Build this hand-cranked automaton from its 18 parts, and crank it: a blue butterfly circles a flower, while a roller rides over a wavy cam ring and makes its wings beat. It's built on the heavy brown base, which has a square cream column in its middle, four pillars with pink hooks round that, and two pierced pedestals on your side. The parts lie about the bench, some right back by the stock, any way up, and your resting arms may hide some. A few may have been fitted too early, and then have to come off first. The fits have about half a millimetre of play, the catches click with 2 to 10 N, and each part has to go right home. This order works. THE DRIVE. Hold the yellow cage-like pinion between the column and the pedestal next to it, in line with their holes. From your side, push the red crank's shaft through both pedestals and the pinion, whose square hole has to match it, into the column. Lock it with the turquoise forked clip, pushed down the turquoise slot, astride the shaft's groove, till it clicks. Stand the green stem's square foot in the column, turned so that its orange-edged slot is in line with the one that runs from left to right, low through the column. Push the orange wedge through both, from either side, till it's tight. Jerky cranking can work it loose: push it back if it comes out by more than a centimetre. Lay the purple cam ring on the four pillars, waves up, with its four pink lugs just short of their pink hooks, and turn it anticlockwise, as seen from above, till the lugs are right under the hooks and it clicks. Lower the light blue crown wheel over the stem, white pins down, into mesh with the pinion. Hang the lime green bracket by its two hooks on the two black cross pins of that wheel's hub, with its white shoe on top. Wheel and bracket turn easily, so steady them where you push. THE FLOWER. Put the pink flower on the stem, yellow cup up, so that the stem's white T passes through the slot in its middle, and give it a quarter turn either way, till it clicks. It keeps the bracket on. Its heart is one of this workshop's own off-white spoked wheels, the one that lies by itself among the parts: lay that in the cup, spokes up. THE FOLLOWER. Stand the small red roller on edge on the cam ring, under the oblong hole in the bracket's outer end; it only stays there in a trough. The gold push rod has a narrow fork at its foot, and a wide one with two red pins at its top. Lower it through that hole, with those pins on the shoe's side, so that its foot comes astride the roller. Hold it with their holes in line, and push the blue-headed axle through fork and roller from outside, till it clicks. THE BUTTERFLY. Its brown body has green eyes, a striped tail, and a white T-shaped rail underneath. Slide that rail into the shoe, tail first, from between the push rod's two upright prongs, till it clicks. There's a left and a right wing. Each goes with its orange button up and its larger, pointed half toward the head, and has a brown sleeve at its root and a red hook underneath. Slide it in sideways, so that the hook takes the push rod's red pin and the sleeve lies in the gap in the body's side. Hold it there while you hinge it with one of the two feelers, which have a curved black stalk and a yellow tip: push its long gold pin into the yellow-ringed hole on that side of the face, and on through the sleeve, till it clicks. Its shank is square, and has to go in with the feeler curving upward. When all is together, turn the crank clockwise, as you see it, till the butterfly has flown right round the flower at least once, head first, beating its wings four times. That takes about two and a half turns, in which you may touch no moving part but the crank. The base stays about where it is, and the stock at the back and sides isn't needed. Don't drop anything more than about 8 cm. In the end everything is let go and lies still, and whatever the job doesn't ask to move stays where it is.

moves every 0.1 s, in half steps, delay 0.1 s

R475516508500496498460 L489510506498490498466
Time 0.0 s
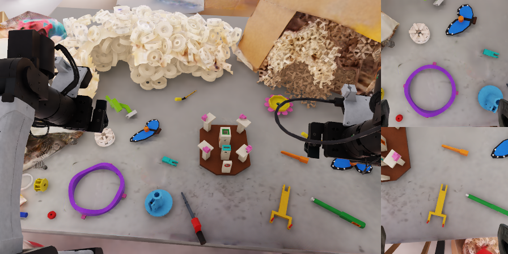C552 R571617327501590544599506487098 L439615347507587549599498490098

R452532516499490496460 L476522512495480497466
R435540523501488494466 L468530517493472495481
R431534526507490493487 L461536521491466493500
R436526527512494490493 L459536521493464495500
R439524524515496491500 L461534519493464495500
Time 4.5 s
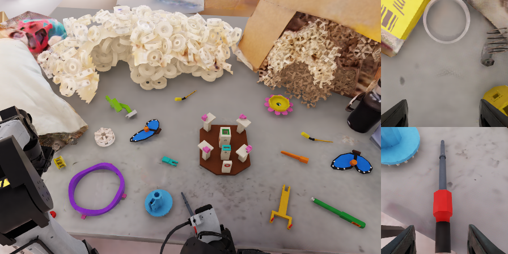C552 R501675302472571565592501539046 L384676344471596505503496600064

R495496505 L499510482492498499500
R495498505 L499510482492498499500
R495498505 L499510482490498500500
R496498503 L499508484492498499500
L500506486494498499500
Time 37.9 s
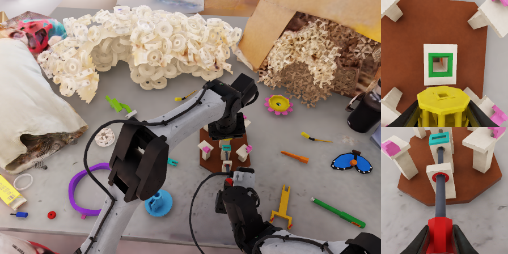C552 R524674338492549587599517499020 L529666372516594529599483501040

R500494510
R501494506
R501494504
R500496502
R500496502
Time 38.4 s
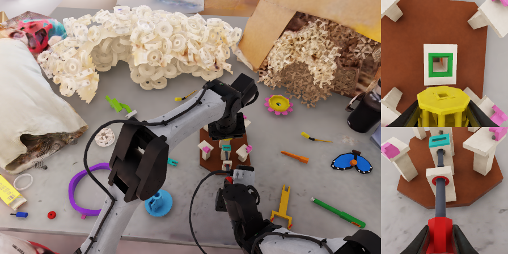C552 R524674338492549587599517499020 L529666372516594529599483501040

R500496502
R500496502
R500496502
R500496502
R500496502
R500496502
R500496502
R500496502
R500496502
R500496502
R500496502
R500496502
R500496502
R500496502
R500496502
R500496502
R500496502
R500496502
R500496502
R500496502
R500496502 L502500498
R500496502 L503498495
R500496502 L501502496
R498496502 L500504498
L500506498
L500510498
L500508498
L500508498
L500506498
L500506498
L500506498
L500504498
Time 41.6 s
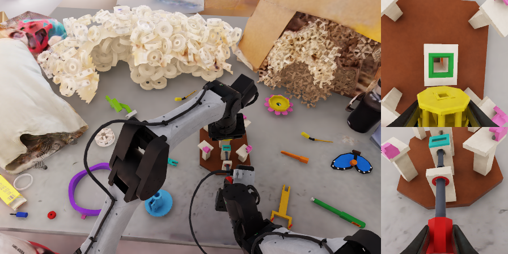C552 R524674338492549587599517499020 L529668372516595529599483501040

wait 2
L502494500
L502494500
L502494500
L500494500
L500494500
L500496500
L500496500
L500496500
L500496500
L500496500
L500496500
L500496500
L500496500
L498496500
L500496500
L500496500
L500496500
hold
L500498498
L502500498
L502502498
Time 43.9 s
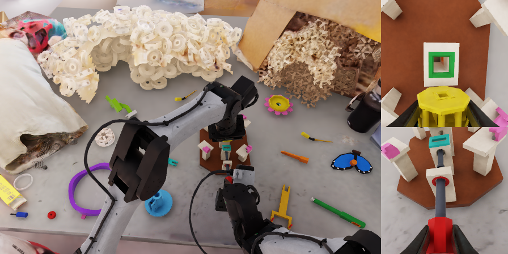C552 R524674338492549587599517499020 L529668371516594529599483501040

L502504498
L500508498
L500508498500500500490
L500508500
L500504502
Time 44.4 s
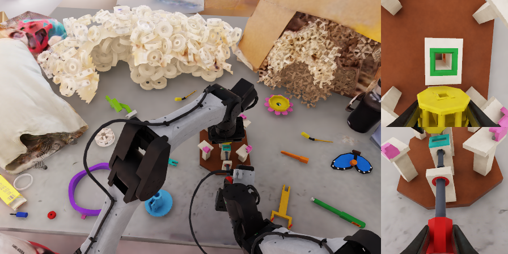C552 R524674338492549587599517499020 L529670371516595528599484501040

L500504500
hold
hold
L502496502
hold
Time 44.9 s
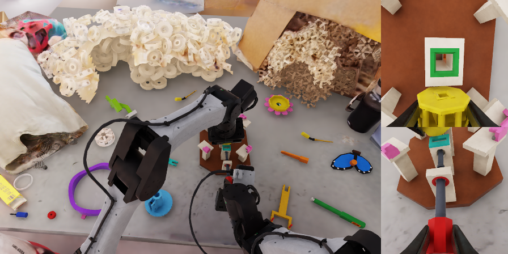C552 R524674338492549587599517499020 L529670371516595528599483501040

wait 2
L500502502
L500506502
L500510500
L500512500
L500512500
L500512502
L500514502
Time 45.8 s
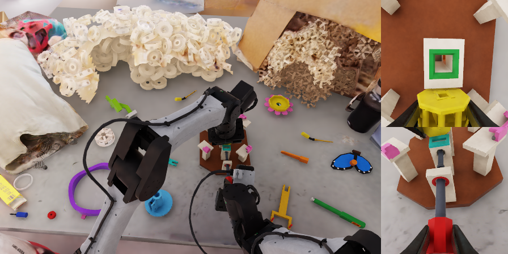C552 R524674338492549587599517499020 L529672371516594529599483501040

L500514502
L500514502
L500516502
L500518500
L500518500500498500490
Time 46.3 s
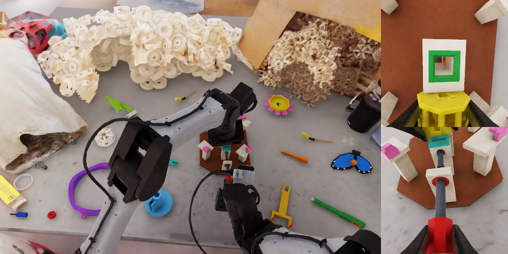C552 R524674338492549587599517499020 L529673371516594529599483501040

L500520500
L500518502
L500516502
L502516502
L500518500
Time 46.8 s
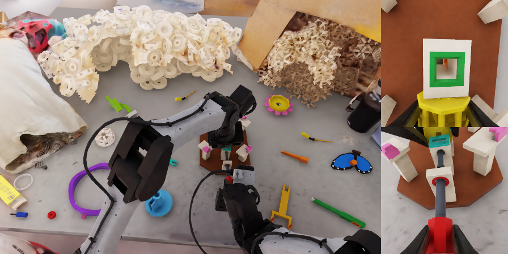C552 R524674338492549587599517499020 L529676371516594529598483501040

L500518502
L500516502
L500514500
L500512500
L500512500
L500512500
L500512500
L500512500
L500512500
L498512500
L498510500
L498510500
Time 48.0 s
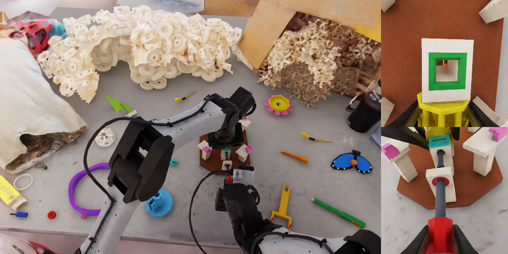C552 R524674338492549587599517499020 L529677371517594530598482501040

L498508500
L498508500
L498508500
L498508500
L498508500
L500508500
L500508500
L500506500
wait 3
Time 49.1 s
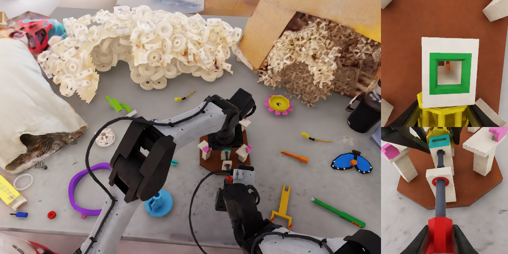C552 R524674338492549587599517499020 L529678371516594529599483501040

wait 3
R502508498
R503516493496500501490 L500496502
R505522491494500499490
R506528487489500498490
R507528491489500498490
R507526493489498498490
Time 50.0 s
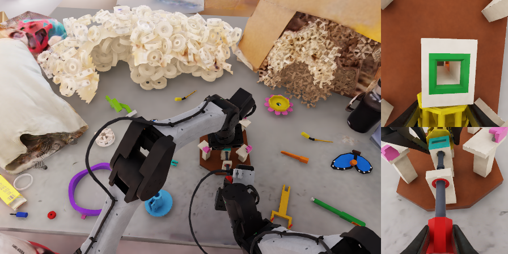C552 R524674339493548588599517499020 L529678371516594529599483501040

R505526495489498498490
R505526495489498498490
R508526497489498498490
R508526497489498498490
R508526497488496498490
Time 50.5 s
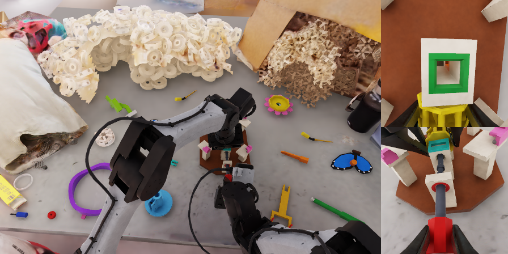C552 R524674341493547588598518498020 L529678371516594529599483501040

R508526497487496496490
R508528497487496496490
R506528499487498496490
R506526501488498498490
R508528499488498498490
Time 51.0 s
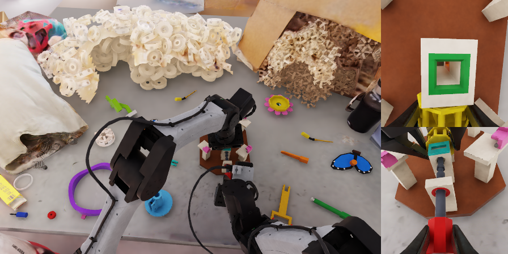C552 R524674343494548588598517498020 L529678371516594529599483501040

R507528495488496498490
R508528497488496498490
R507528495488496498490
R507528491488496498490
R506528489488496498490
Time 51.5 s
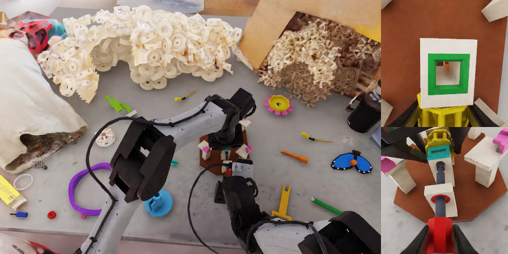C552 R525674344493548588598517498020 L529678371516594529599483501040

R506528489488496498490
R506528489488496498490
R506528487489498496490
R504528487489498496490
R504526485489498496490
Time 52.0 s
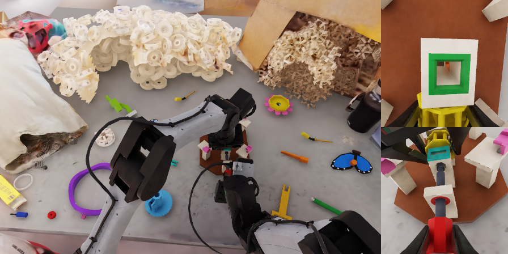C552 R525674345492547588598518499020 L529678371516594529599483501040

R506526485489498496490
R506526485489498496490
R506526485489498496490
R504526485489498496490
R504524485489498496490
R504524485489500496490
R504524485489500496490
R504524485489500496490
R504524485489498496490
R504524485489498496490
R504522485489498496490
R504522485491498495490
R504522487491500495490
R504522487491500495490
